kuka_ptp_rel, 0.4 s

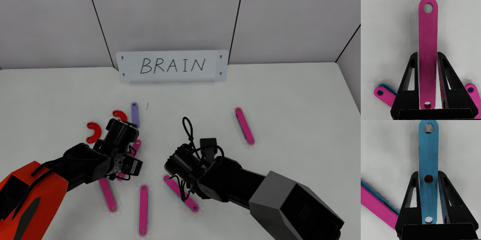R joints 49 122 -83 37 -22 49, 303 -77 44, 44 -3 -90, 1 -100 4, 20. L joints -29 115 -70 21 5 -8, 355 147 47, 41 -17 -89, -39 -92 -1, 21. Camera 40 -4 847, 48 0 -87, -2 -100 -1

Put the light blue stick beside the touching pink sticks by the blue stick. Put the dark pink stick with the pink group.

R: PTP_REL {A1 -5.35, A2 -18.74, A3 28.76, A4 -12.33, A5 1.51, A6 -4.83}
R: GRIP(7.2)
L: PTP_REL {A1 -18.56, A2 -1.32, A3 2.49, A4 4.34, A5 12.58, A6 -30.07}
L: GRIP(7.8)
